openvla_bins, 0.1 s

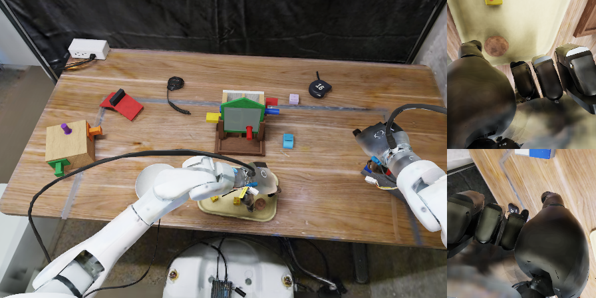R 360 11 765, 23 25 94, 11 95 -28, 34, tips 3 -135 244, 3 -178 244, 13 -139 144, 30 -147 140, 45 -146 122. L 107 149 905, 0 52 86, 75 -57 34, 55, tips -45 127 241, -46 192 241, -17 145 149, 0 151 138, 18 158 128. Camera 900, 0 -52 -86

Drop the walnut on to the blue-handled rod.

128 128 128 128 128 128 97 128 128 128 128 128 128 128 128 128 128 128 128 128 128 128 128 130 131 128 128 128 155 128 128 128 128 128 128 128 128 128 128 128 128 128 128 128
